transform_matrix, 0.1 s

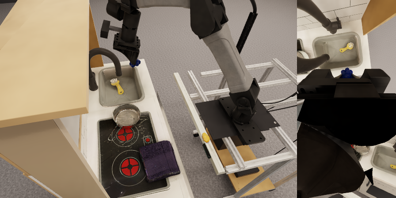R 322 -326 150, 26 1 -97, -15 -99 -5, 28. Camera 396 298 612, -14 -65 -75, -98 21 0
matrix: 0.953 -0.152 0.262 0.322 -0.159 -0.987 0.006 -0.326 0.258 -0.047 -0.965 0.150; gripper: 0.028

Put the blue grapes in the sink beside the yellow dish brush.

matrix: 0.944 -0.132 0.301 0.339 -0.130 -0.991 -0.026 -0.344 0.302 -0.014 -0.953 0.136; gripper: 0.000
